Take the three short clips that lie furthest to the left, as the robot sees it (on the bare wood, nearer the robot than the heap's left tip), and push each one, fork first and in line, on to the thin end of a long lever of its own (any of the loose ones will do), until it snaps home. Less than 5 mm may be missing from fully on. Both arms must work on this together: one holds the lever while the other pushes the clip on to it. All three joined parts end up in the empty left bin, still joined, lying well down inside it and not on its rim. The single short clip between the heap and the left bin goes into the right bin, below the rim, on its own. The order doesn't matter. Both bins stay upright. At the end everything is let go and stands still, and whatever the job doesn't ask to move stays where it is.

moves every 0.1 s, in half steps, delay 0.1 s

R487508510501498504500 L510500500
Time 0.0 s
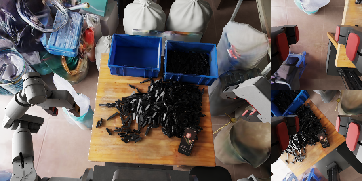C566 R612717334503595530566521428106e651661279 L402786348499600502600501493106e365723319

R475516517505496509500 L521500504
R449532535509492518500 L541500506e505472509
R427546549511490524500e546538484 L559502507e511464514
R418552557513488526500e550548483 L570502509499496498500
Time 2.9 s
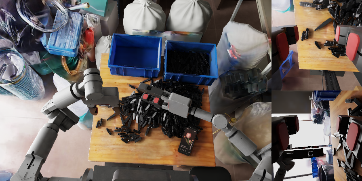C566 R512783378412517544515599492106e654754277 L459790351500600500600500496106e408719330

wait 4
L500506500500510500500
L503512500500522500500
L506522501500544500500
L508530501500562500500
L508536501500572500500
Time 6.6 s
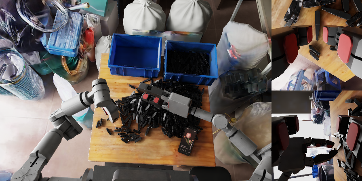C566 R512782379412517544515599492106e654754277 L462812352500600499555499416046e410736326

L500504500
L500504500
L500506500500500500506
L500504500500500500509
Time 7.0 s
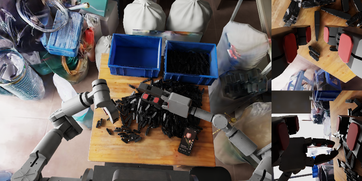C566 R512782379412517544515599492106e654754277 L463813352500600499554499416050e410737326

L500502500500500500495
L501504502
L501506502500500500513
L498504501
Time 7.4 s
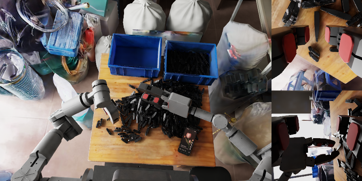C566 R512782379412517544515599492106e654754277 L463814352501600500554499416052e410737326

L497504500
L500506500498500501508
L500506500498500501507
hold
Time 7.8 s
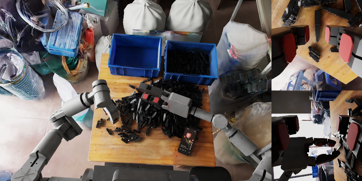C566 R512782379412517544515599492106e654754277 L462815352500600499555499416050e410738326

L500504500
L501504502500500500507
L501504502
L500506500e505512493
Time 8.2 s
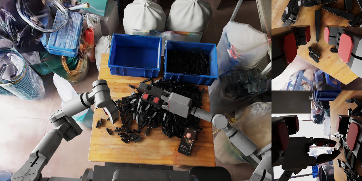C566 R512782379412517544515599492106e654754277 L462816352500600499555499416042e410738325

L500506500500502500507e505514493
L500506500500502500509
L500504500
hold
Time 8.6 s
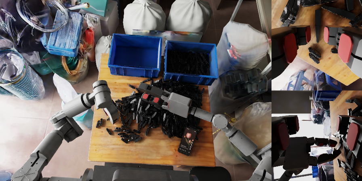C566 R512782379412517544515599492106e654754277 L462817352500600499554499416040e411740325

L498504501500500500507
L498506501500500500505
L500506500
L500504500500500500505
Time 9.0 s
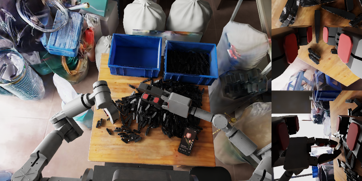C566 R512782379412517544515599492106e654754277 L463818352500600499554499416037e411740324

L500502500500500500511
L500504500
L500504500
L500504500500500500510
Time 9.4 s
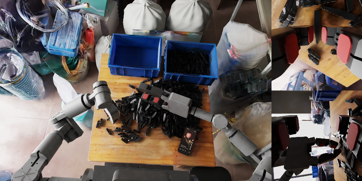C566 R512782379412517544515599492106e654754277 L463818352500600499554499416039e411740324

L500504500500500500507
hold
L500502500
L500504500500500500511
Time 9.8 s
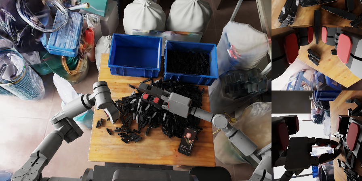C566 R512782379412517544515599492106e654754277 L463819352500600499555499416042e410741324

hold
hold
hold
L500500500
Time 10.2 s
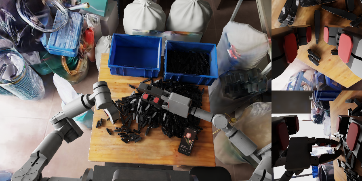C566 R512782379412517544515599492106e654754277 L463819352500600499555499416044e410741324

L500498500
hold
hold
hold
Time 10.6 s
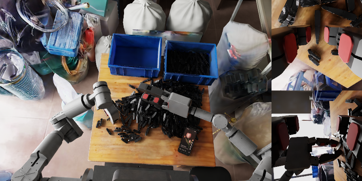C566 R512782379412517544515599492106e654754277 L463819352500600499555499416047e410741324

hold
hold
L500500500500500500509
hold
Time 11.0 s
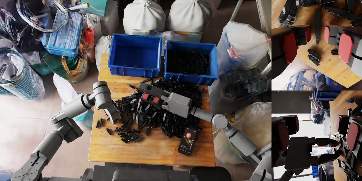C566 R512782379412517544515599492106e654754277 L463819352500600499555499416048e410741324

hold
L500500500500500500506
L500500500500500500508
hold
